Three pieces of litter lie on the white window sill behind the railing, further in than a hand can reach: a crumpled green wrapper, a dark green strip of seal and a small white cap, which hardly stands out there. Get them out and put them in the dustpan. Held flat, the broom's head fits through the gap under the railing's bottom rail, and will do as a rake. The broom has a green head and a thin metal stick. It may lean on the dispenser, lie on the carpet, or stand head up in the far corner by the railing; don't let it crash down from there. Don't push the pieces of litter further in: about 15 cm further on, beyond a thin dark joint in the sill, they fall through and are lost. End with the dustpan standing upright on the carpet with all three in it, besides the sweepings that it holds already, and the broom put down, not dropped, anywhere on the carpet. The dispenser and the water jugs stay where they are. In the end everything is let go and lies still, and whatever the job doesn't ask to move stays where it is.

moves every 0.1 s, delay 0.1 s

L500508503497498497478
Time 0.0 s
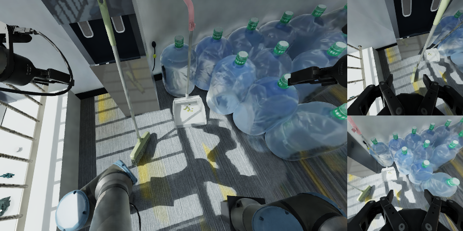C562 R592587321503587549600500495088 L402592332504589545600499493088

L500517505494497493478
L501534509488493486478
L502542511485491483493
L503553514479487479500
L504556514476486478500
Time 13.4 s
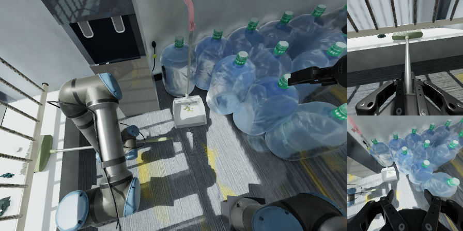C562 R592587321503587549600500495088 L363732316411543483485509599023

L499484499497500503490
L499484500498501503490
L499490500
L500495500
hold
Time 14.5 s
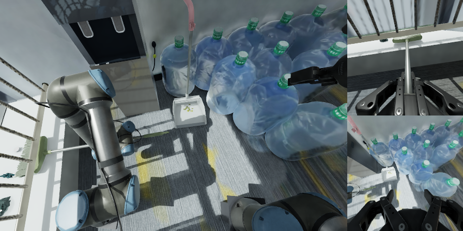C562 R592587321503587549600500495088 L354726317412541476479512597023

L440491501501490499490
L438490495501492499490
L437490494501493499490
L438491490501495499490
L437491489501496499490
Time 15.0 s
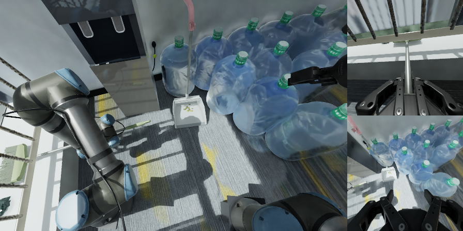C562 R592587321503587549600500495088 L327722317417543464465512593023

L438495485500497499490
L439497484500497499490
L441498482
L442498482500498499490
L452499485500498498490
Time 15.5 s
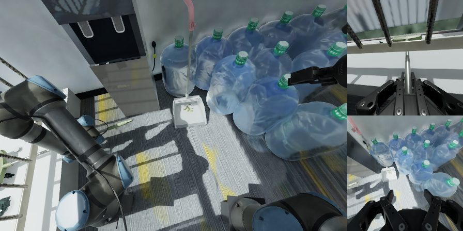C562 R592587321503587549600500495088 L300720310419544461462511592023

L461500488
L481501495502499495490
L492502500503500493490
L513502510502500493490
L522502517501501497490
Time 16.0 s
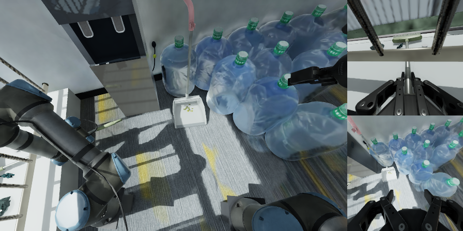C562 R592587321503587549600500495088 L288720307423551460461513591023

L532500525
L533500525
L535499524
L535500523
L539500521500502500490
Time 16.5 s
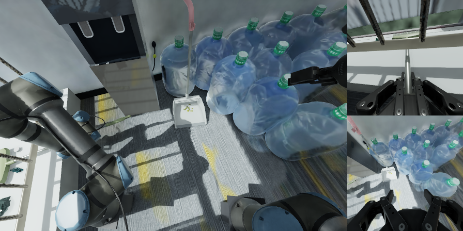C562 R592587321503587549600500495088 L302721317424552461462513592023

L543501520
L547501518500503501490
L547501517500503501490
L548500515500504501490
L547500514500504501490
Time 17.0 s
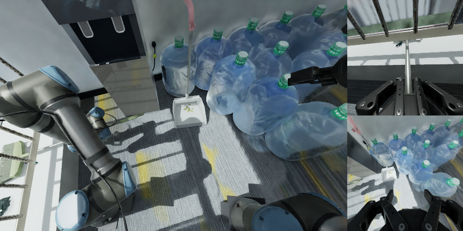C562 R592587321503587549600500495088 L322722325422551464465512593023

L548500514500504501490
L548500513500504500490
L549499512500504500490
L549499512501504500490
L544499510501504500490
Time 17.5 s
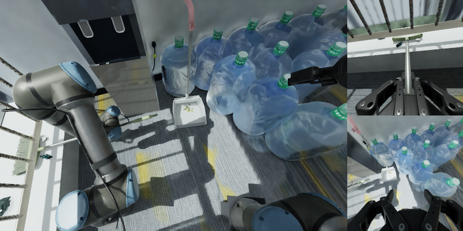C562 R592587321503587549600500495088 L344722331420551469471512595023

L538499508500504500490
L533500505500503500490
L532500505500503500490
L528500504500503500490
L524500503
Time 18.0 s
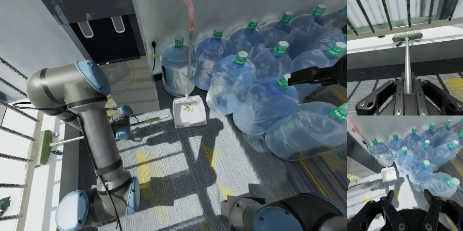C562 R592587321503587549600500495088 L361722334418551474477512596023

L519500502500502500490
L517499502
L510499502
L504499501
hold
